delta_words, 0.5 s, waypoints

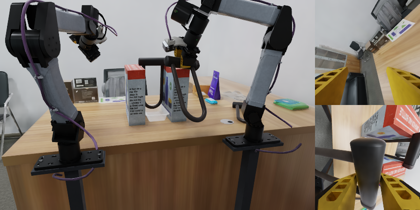R 93 73 822, -33 85 41, -32 -50 80, 41. L -333 25 931, -46 33 82, 60 80 1, 76. Camera 372, 0 30 96, 100 0 0

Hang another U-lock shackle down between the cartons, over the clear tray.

R left 45 up 22 away 13 tipaway 7 ccw 2 tipleft 4 close 11 L right 0 open 1
